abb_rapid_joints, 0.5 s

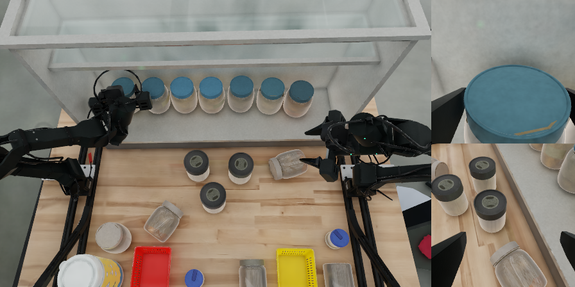R joints -8 36 50 -51 6 5, 49 -249 261, 22 77 -60, 96 -27 0, 79. L joints 34 68 30 8 -61 -27, 280 306 206, 96 12 -24, 12 -99 1, 79. Camera -300 -21 1051, 41 3 -91, 1 -100 -2
T_ROB_R: MoveAbsJ [-8.2,36.2,49.7,-51.5,6.1,4.5], vmax, fine, tool0;
T_ROB_R: g_MoveTo 79.0;
T_ROB_L: MoveAbsJ [33.7,68.3,29.9,8.4,-60.5,-27.1], vmax, fine, tool0;
T_ROB_L: g_MoveTo 79.3;

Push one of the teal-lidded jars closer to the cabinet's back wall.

T_ROB_R: MoveAbsJ [-14.8,52.0,53.7,-47.1,31.4,26.2], vmax, fine, tool0;
T_ROB_R: g_MoveTo 79.8;
T_ROB_L: MoveAbsJ [29.1,65.4,31.9,-0.9,-64.4,-32.0], vmax, fine, tool0;
T_ROB_L: g_MoveTo 79.8;
